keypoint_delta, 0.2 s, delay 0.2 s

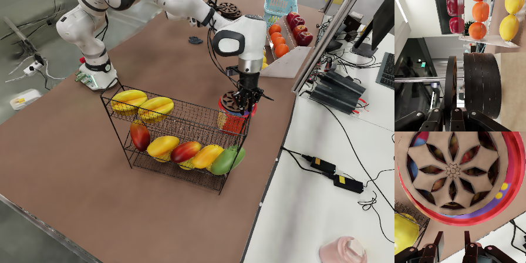R 252 669 594, 12 94 -32, 93 0 36, 32. L 188 642 1423, 96 -2 27, 1 100 3, 10. Camera 871, 5 81 58, 100 -6 0

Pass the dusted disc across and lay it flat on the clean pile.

R504504496497501499505501503 L500509496499496499500516501
